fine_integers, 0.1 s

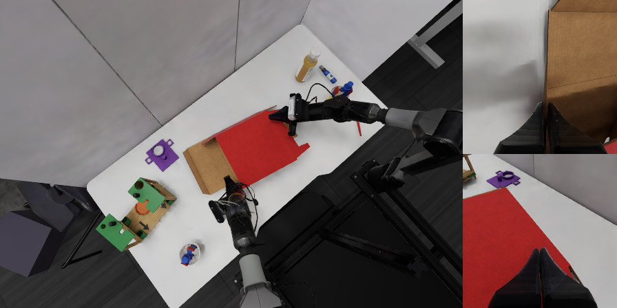R 414 -101 172, 59 62 -53, 73 -69 0, 0. L 297 159 99, 26 -19 -95, 94 -16 29, 3. Camera 280 197 948, 15 -13 -98, -62 -78 1
41364,-10089,17179,-22529,-9682,-12552,0,29716,15932,9858,21780,17945,1097,302

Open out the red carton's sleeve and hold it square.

41361,-10094,17167,-22546,-9683,-12539,0,28439,16888,9139,22440,19625,-831,0
